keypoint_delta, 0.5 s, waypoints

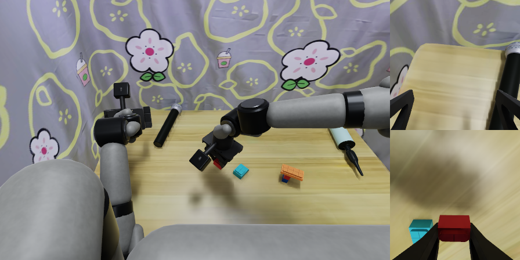R 78 505 348, 1 100 -2, -69 2 72, 30. L -212 442 490, -11 55 83, 99 0 13, 89. Base. Camera 568, 0 72 69, 100 0 0

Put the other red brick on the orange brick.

R615469486468501520529500486 L500500500500500500500500500 B500500500
